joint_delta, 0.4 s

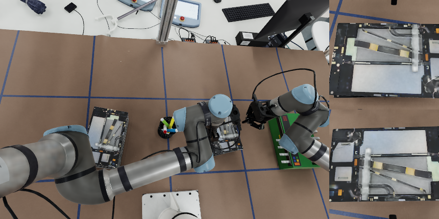R joints 48 -87 107 -64 131 -38, 419 -371 126, -4 25 -97, 99 14 0, 0. L joints -23 -155 -73 -102 -107 4, 392 -177 127, 3 -25 -97, -99 -13 1, 88. Camera 149 195 980, 36 -18 -92, -7 -98 17

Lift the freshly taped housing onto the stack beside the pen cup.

R482506465539487516500 L508502547451506496500
